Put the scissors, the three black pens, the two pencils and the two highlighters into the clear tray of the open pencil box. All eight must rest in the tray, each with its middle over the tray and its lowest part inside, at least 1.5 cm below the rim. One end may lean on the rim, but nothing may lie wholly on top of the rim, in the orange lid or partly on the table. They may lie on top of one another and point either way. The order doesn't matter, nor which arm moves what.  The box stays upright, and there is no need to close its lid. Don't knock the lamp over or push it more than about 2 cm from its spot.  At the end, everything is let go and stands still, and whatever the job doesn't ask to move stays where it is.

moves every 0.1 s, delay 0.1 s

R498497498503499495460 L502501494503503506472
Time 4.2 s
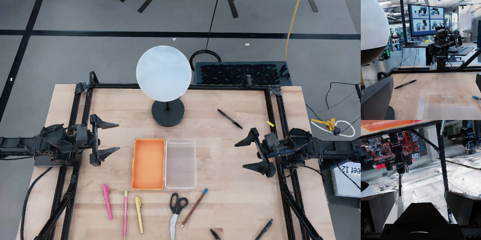C565 R554711313402497480520479404080 L450705329599491512512504401080

R497494496506498489460 L505502488506505512472
R492489492512496481464 L508503478511510521482
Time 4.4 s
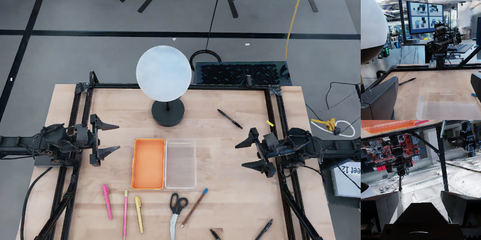C565 R553710313402502480519480404057 L451705328599496510510507401063

R487488489516495475483 L510506471515514527500
R480490486518492473494 L510507466518517529500
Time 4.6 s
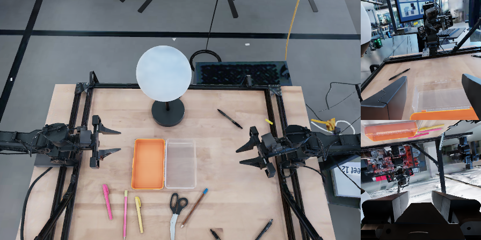C565 R552708311404519478520486403035 L453706323599511503501516401053

R476495485519490472500 L510509464518519529500
R473502482520488473500 L508510463519520528500
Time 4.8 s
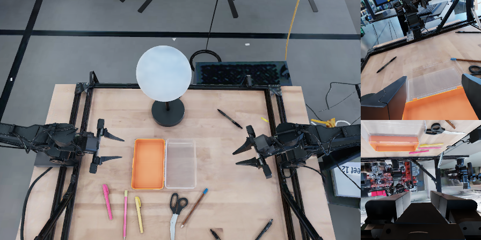C565 R548707308411540477523494403031 L455707316595531493484527405053

R471506480520487473500 L507512463519521527500
R470515479520485473500 L505514462519523527500
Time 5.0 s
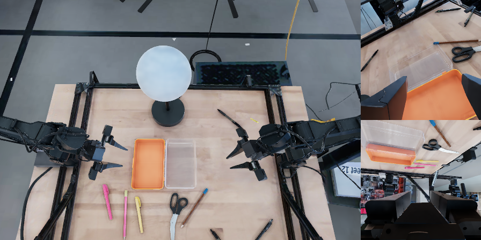C565 R542708304424560476531502405031 L456710309585551485465534413053

R470521478520483474500 L504516463519523526500
R471530476519482475500 L501520462519524526500
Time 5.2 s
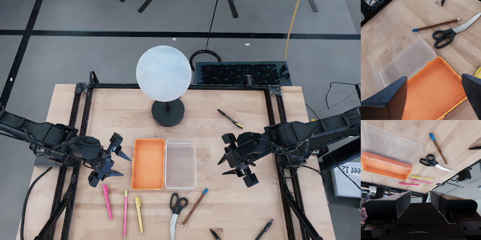C565 R536712300440577478542507410031 L458714301570569481445536425053

R473536475518482475500 L498519462518524525500
R478546474518481475500 L495521462518525525500
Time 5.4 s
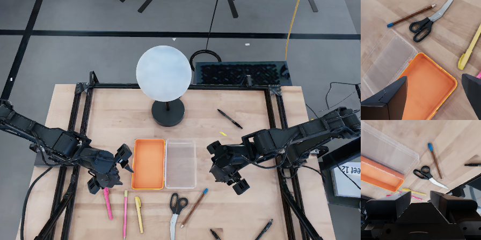C565 R530719296458589482555510417031 L458717293553582481427533440053

R481552475517481476500 L493522462518526524500
R487556479514483480500 L490524464517526523500
